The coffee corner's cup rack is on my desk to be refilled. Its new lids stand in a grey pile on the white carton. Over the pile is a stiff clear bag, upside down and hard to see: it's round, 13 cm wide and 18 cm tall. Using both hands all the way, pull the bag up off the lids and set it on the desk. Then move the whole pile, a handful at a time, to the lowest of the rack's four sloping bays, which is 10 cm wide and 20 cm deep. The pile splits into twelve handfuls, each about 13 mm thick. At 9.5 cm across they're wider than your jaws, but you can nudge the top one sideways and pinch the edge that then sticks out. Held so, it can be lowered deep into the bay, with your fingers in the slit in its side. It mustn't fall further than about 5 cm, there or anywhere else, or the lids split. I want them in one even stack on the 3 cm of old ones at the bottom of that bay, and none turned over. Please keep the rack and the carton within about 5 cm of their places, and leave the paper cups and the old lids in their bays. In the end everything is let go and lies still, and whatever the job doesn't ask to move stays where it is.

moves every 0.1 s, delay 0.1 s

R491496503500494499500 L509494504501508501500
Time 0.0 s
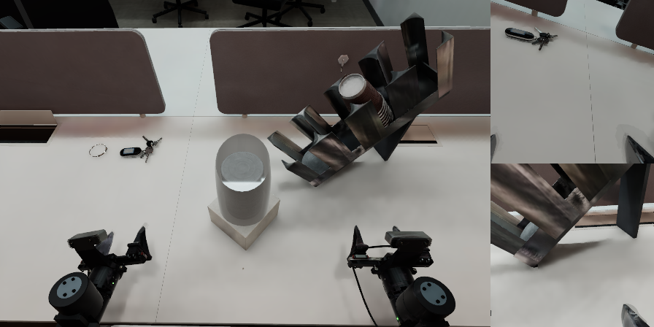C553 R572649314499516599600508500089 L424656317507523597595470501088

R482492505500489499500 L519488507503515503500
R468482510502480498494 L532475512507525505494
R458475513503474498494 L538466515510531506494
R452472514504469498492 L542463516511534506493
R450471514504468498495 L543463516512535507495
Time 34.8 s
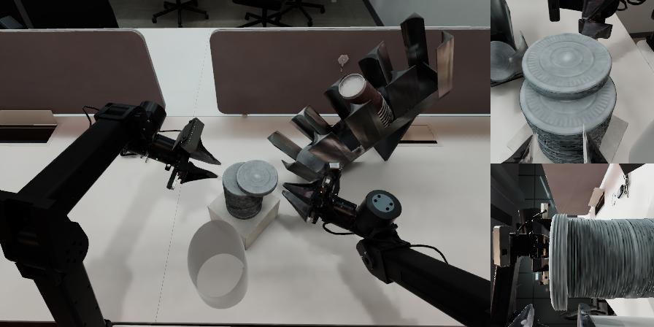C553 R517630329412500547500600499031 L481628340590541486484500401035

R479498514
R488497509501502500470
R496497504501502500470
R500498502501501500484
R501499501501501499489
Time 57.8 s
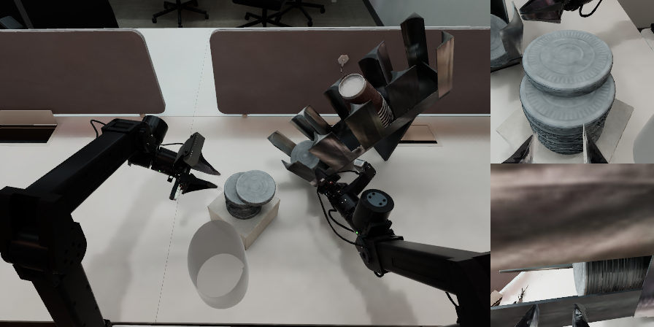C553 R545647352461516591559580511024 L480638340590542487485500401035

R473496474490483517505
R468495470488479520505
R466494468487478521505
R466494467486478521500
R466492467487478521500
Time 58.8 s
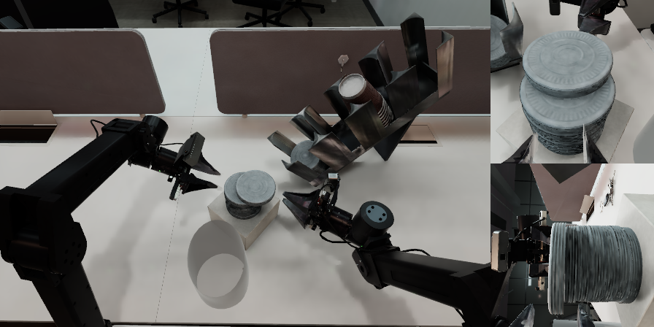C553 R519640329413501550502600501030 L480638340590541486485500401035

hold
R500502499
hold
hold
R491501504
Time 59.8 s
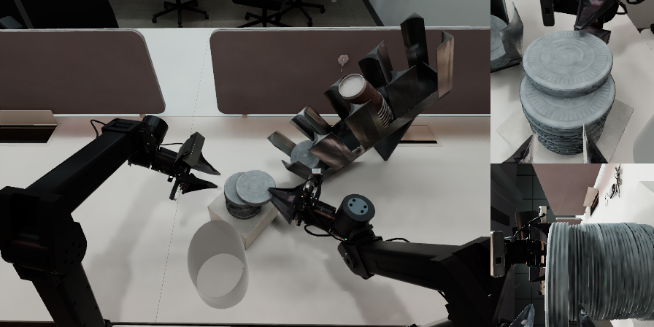C553 R510639332412501547500600499023 L480638340590541486485500401035

R501501502500501500485
R501500502501501500489
R501500502500501500489
R501500502500501500489
R504491500501502499490
R508482498
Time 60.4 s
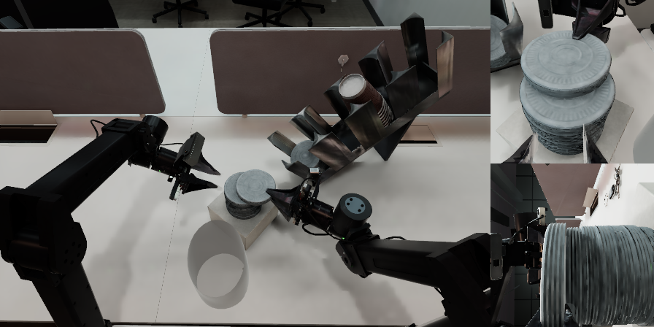C553 R510639332412501548500600499012 L480638340590541486485500401035

R510479499503505496490 L500504500
R511484501504508492490 L501507500
R513488505505513487490 L501510500
R515490507507517483490 L501510500
R519491509509521479490 L500507500
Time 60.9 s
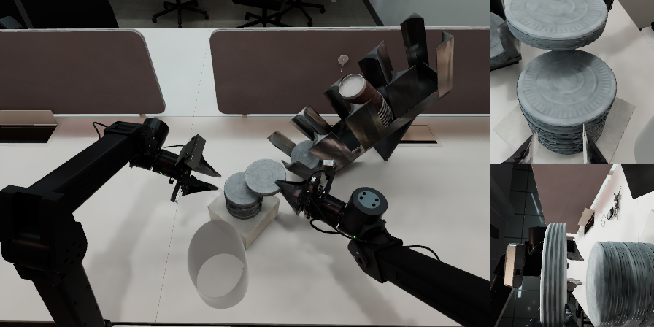C553 R515630333420506559511599505012 L481640340590541486485500401035

R522491510510524477490 L500503500
R524493511511524476490
R524494511511523476490
R519496517509520479490
R514496523508517482490
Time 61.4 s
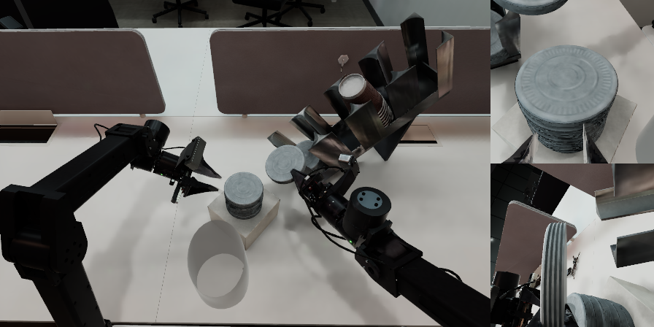C553 R525625338450517585548587511012 L481641340590541486485501401035

R505498537506512487490
R498497548505508491490
R495495542504504495490
R494495531503502498490
R496495515
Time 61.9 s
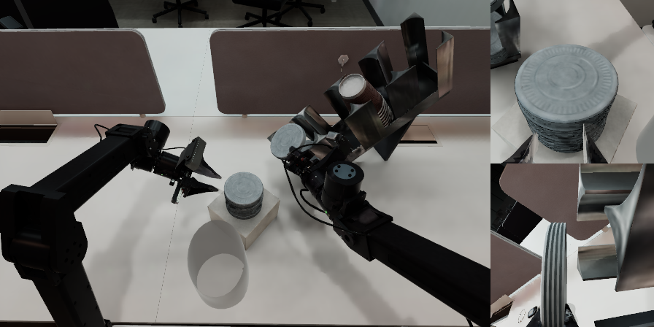C553 R526626355467518593563577507012 L481642340590541486485501401035

R499496505
R500496501
R500496501
R499496501
R499496501
R499497500
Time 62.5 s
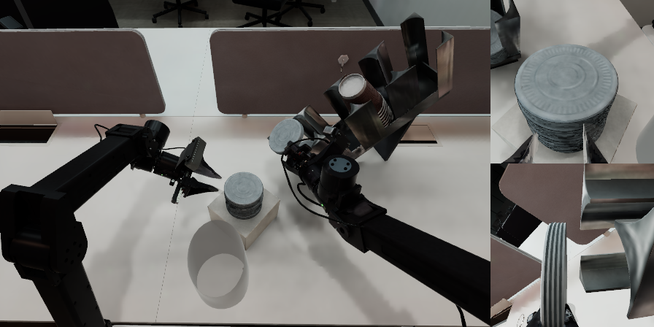C553 R525625358467518593563577508012 L481642340590541486485501401035

hold
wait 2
R506508503 L507500499
R512517505 L514500498
R519530507 L518499497
R521535508 L517499499
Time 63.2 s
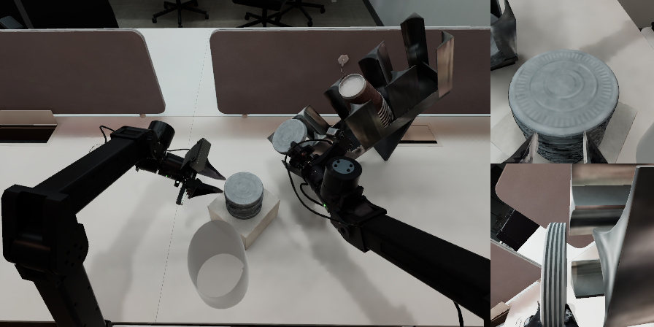C553 R528629360468517593563577508012 L484642339590541486484500401035

R524539509 L516499500
R526540510 L516500500
R521532508 L509500501
R515521505 L503500502
R505508502502498500514 L499500502
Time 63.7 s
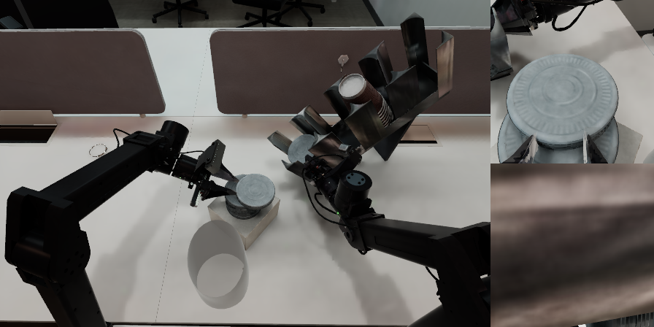C553 R541647364469518593563577506012 L492642337590540485484500401035

R501503500501498500513 L498501502
R499501498500498500510 L498501502
R500503498 L498500502
R499503498
R499503498
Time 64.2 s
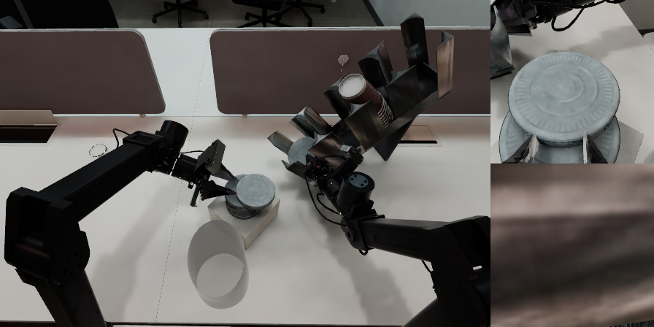C553 R541648365467516593563577509024 L492642337590541486484500401035

R500503499 L489500502
R500502499 L478499504
R503500489 L473499504
R507499479 L475500501
R509495477 L486500498
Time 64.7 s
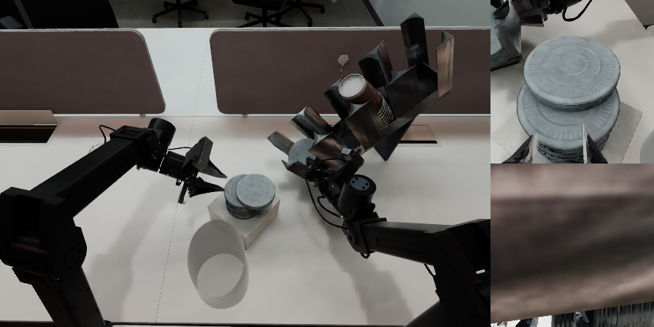C553 R542648362467517593563577508024 L483641340589543488486501401035

R508495479 L496499498
R503497483499499502500 L502498498
R499499486498497503500 L503498498
R494499486497494506500 L503498498
R490499486496492508500 L502499498
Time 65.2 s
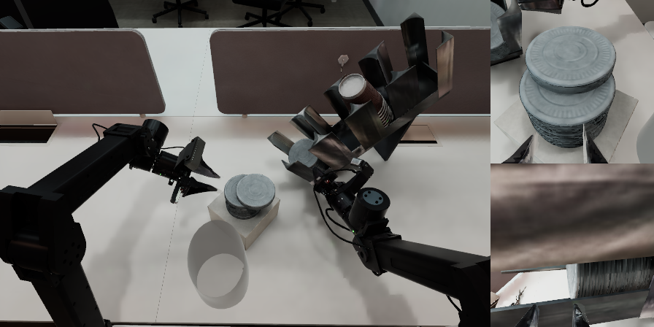C553 R544646353464517592561579510024 L480642340589543487486501401035

R480498479492486514500 L502499499
R473498473489481519500
R467497468488478522507
R466497467487477524507
R465494466487476524506
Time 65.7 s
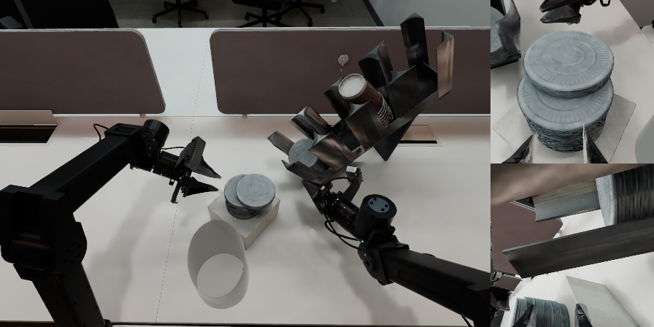C553 R533646341437516576536593511029 L481641339590542487485500401035

R465493466488475524500
R471494472489479521500
R477493477491483517500
R488493487495491510500
R496496495498497505500
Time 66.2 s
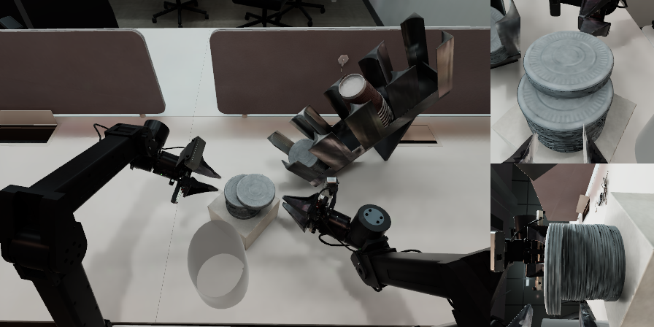C553 R519644328413502549503600501032 L481641339590541486485500401035

hold
hold
hold
hold
hold
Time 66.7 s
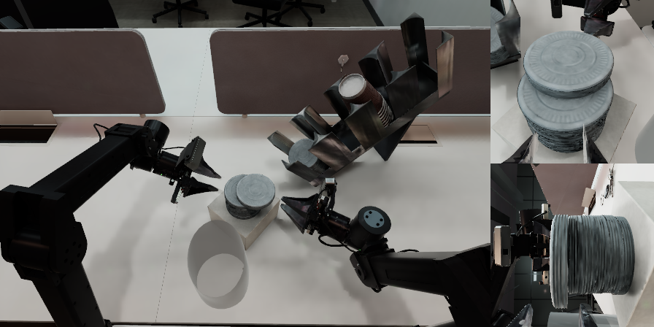C553 R519643327412500548500600500032 L481641339590541486485500401035

R491500506
R482500511
R479499513
R480499514
R488500509500501500468
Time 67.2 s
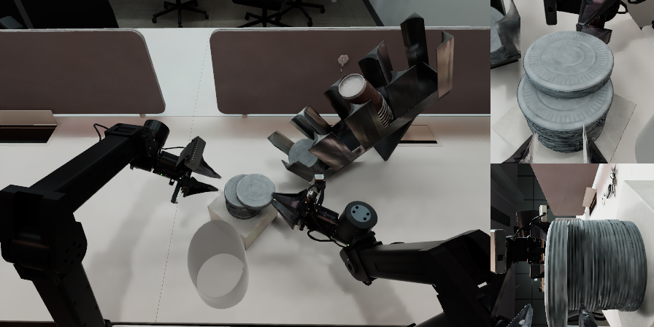C553 R512643331412500548500600500032 L481641339590541486485500401035

R497501504500501499468
R500500502500501499483
R500500501500500500489
R500500501500500500489
R500499501500500500489
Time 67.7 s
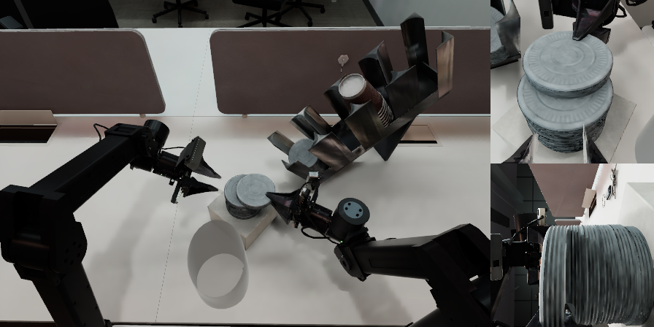C553 R510643332412500548500600499012 L481641339590541486485500401035

R503492499501501499490
R507485498
R511482499503505495490 L499504501
R512484500503508492490 L499508501
R514487504505512488490 L500510501
R515490507506514486490 L500511501501501501500
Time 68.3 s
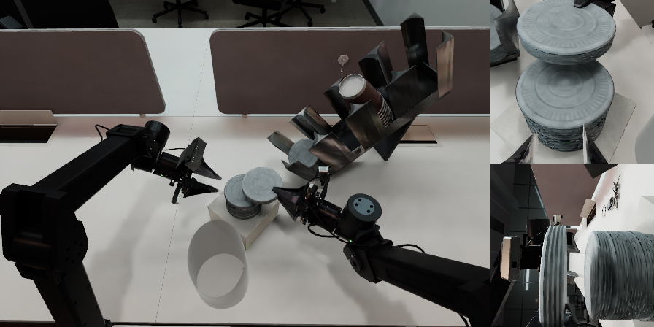C553 R514635332416504555507600503012 L481643339590541486485499401035

R517490510508518482490 L499507501
R518489512510520480490 L499504501
R519489516510522478490 L499502500
R520488519510522478490 L499502500
R518488526510522479490
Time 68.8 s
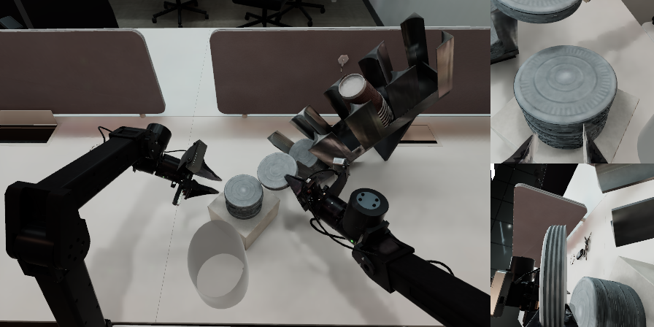C553 R522629337439515578537592511012 L481645340590541486484500401035

R516487531510521479490
R509490537508516484490
R503493541506511488490
R498495534504506494490
R497494526503503498490
